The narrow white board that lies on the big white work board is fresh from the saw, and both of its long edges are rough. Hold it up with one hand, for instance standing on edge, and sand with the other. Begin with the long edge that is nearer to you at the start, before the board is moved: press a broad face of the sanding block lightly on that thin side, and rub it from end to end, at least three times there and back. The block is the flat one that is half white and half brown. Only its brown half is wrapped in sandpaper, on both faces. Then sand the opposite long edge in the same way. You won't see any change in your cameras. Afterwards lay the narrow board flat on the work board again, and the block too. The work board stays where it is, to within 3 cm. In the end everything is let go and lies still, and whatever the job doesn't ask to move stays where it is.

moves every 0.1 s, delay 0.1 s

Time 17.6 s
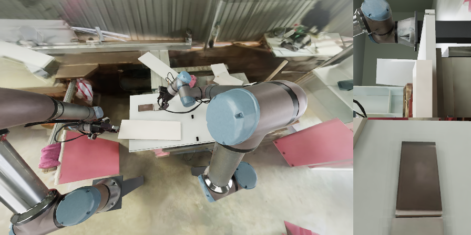C565 R481683361448585493485499599087 L419688313599499489501600500048

R500519500500501500491 L508500501
R500514499500501500460 L511500501
R500509499500501500460 L514500501
R501506499500500500460 L515500501
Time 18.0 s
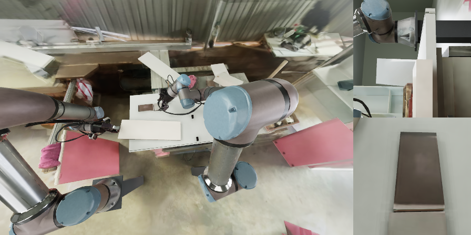C565 R481687361448585493486499599080 L421688313599499490501600500048

R501504499500500500460 L516500501
R500503499500500500460 L515500501500500500491
R500502499499500499460 L513500501500500500491
R500496499499500499460 L511500501500500500489
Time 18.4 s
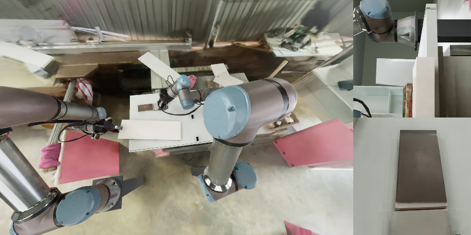C565 R481688361447585494486498599060 L424688313599499490501600500048

R500491500499500499460 L508500501
R500479500 L506500501500500500460
R500468500 L504500501500500500461
R500463501 L502500501500500500462
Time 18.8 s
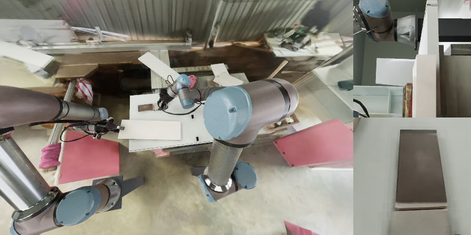C565 R481686361448585493486500599060 L426688313599499490501600500037

R500463500 L501500500500500500463
R500472500 L501500500500500500476
R500481501 L501500500500500500484
R500488501 L501500500500500500484
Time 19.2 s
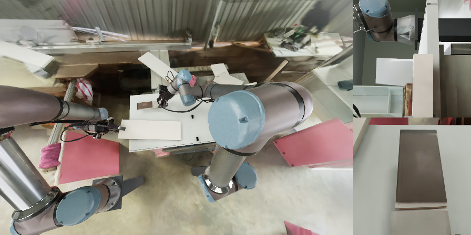C565 R481678361448585493486500599060 L426688313599499490501600500016

R500493501 L501500500500500500484
R500496501
R500497501
hold
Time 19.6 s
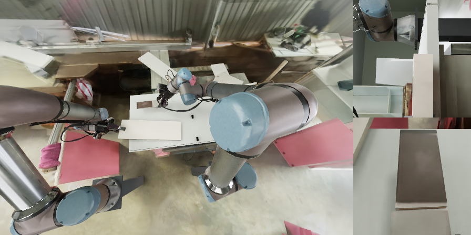C565 R481677361448585493486500599060 L427688313599499490501600500016

hold
hold
hold
hold
